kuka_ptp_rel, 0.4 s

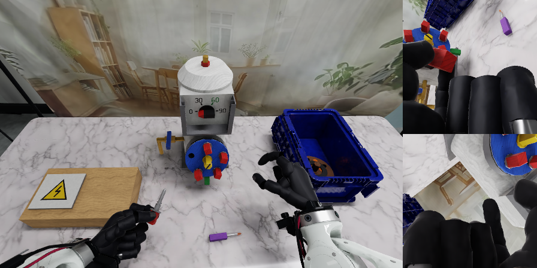R joints -68 -31 18 -105 9 8 -58, 451 -159 184, 43 89 -15, -90 44 0, 28, tips -17 -138 197, -5 -169 191, -30 -138 95, -13 -136 83, 2 -128 80. L joints 107 -33 -60 -126 -65 16 29, 344 96 170, 45 -86 25, 38 -7 -92, 15, tips -27 155 182, -18 167 177, -29 139 86, -18 136 76, 1 130 70. Camera 166 -11 624, 68 0 -73, 0 -100 0

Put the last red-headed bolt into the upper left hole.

R: PTP_REL {A1 1.45, A2 -0.54, A3 -0.92, A4 10.96, A5 -26.78, A6 -2.60, A7 -6.13}
R: GRIP(32.1)
L: PTP_REL {A1 -11.85, A2 -15.32, A3 -3.93, A4 2.22, A5 -37.40, A6 15.83, A7 20.30}
L: GRIP(0.0)
